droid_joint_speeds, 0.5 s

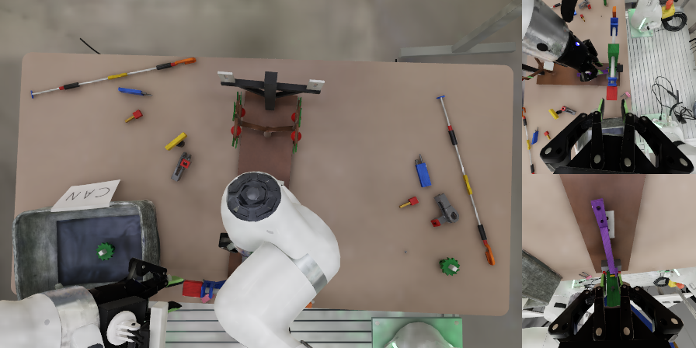R joints 17 11 32 -113 13 108 52, 307 22 105, -38 3 -92, -10 -100 1, 29. L joints -46 -49 16 -152 -16 117 71, 265 158 245, -7 -49 -87, -99 12 1, 39. Camera 455 -8 852, 2 2 -100, -1 -100 -2

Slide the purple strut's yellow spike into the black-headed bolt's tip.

[0.00, 0.00, 0.00, -0.01, -0.01, 0.01, 0.00, 0.67, -0.01, 0.01, 0.01, 0.00, 0.00, 0.01, 0.00, 0.55]
